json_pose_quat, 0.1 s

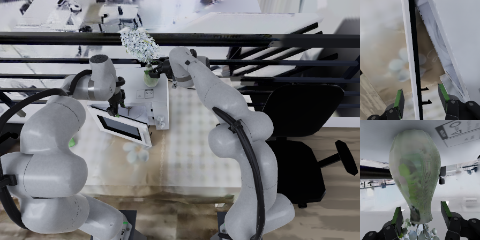R 723 154 387, 34 86 -38, -93 37 -1, 70. L 501 293 297, -1 0 -100, 96 -28 -1, 62. Camera -140 -28 1201, 55 1 -84, 2 -100 0
{"right": {"position": [0.723, 0.154, 0.387], "rotation": [0.461, -0.468, 0.687, 0.310], "gripper": 0.070}, "left": {"position": [0.501, 0.293, 0.297], "rotation": [0.002, -0.799, -0.601, 0.003], "gripper": 0.062}}

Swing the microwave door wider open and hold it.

{"right": {"position": [0.712, 0.129, 0.397], "rotation": [0.455, -0.486, 0.678, 0.310]}, "left": {"position": [0.498, 0.294, 0.275], "rotation": [0.000, -0.804, -0.594, 0.000], "gripper": 0.061}}
